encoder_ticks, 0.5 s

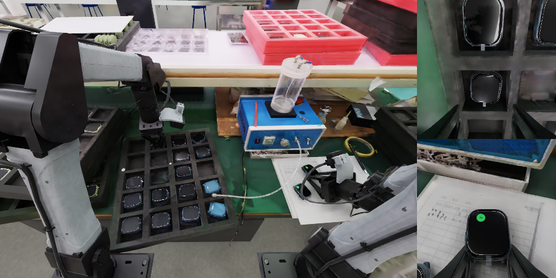R joints -55 94 25 -2 -52 -66, 245 -348 17, 76 29 -58, 35 -94 -2, 37. L joints -10 112 85 -60 -1 69, 369 168 76, 5 1 -100, -98 -19 -5, 49. Camera -62 2 516, 69 -2 -72, -1 -100 1
1420,3119,2330,2021,1454,1297,37,1934,3319,3010,1361,2033,2832,49

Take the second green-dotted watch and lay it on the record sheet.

1419,3122,2336,2013,1454,1294,30,1943,3328,2989,1383,2035,2840,50
